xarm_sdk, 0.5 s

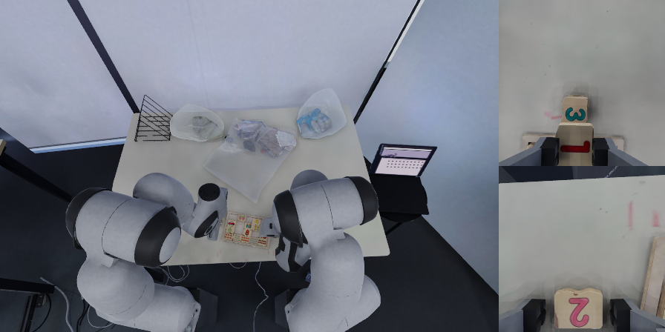R 276 -161 11, 0 0 -100, -1 100 0, 50. L 325 106 71, -1 0 -100, 99 -14 0, 24. Camera -12 -31 1158, 48 1 -88, 2 -100 -1
right.set_servo_cartesian([275.8, -160.6, 11.2, 180.0, 0.2, -179.3])
right.set_gripper_position(547)
left.set_servo_cartesian([324.6, 106.1, 71.0, -179.7, 0.3, 81.9])
left.set_gripper_position(261)

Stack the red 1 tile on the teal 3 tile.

right.set_servo_cartesian([275.8, -160.6, 11.2, 179.9, 0.3, -179.3])
right.set_gripper_position(548)
left.set_servo_cartesian([321.3, 112.1, 66.3, -179.8, 0.3, 80.4])
left.set_gripper_position(217)
